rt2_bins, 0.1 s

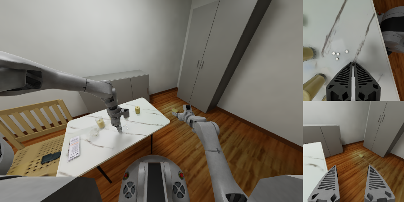R 487 -243 72, 86 -2 -51, -1 -100 2, 119. L 326 271 20, -1 0 -100, -97 -25 1, 9. Base. Camera -117 24 601, 84 0 -55, 0 -100 0

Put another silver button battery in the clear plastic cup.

0 128 128 128 128 128 128 2 125 139 139 130 130 128 255 128 128 128
